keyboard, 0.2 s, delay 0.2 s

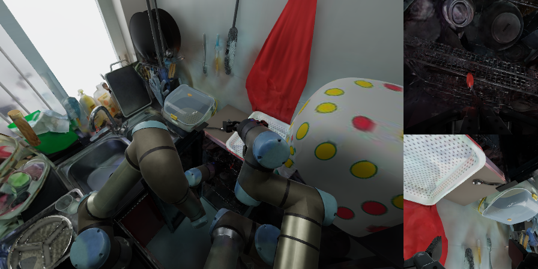R 147 486 495, -3 52 85, -100 -1 -3, 88. L 142 885 552, 62 53 57, -76 26 59, 0. Camera 1104, 0 75 66, 100 0 0

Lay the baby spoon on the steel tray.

L> d8 f5 w7 z38
